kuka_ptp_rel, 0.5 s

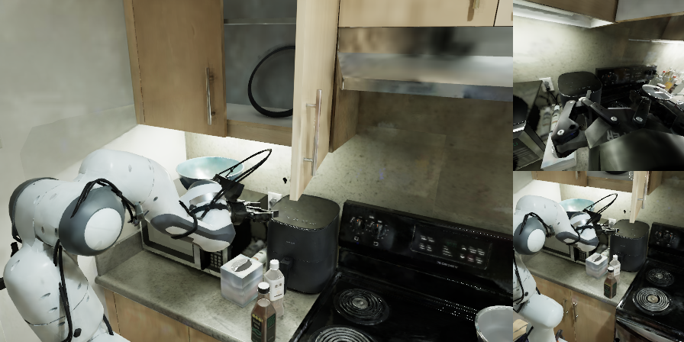R joints -5 -17 1 -136 -125 152 -50, 613 -82 430, 87 -45 -20, -44 -89 9, 89. Camera -381 -558 965, 83 44 -35, 46 -89 0

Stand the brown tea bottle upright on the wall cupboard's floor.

PTP_REL {A1 2.69, A2 1.52, A3 0.92, A4 -16.66, A5 -10.58, A6 -15.76, A7 18.23}
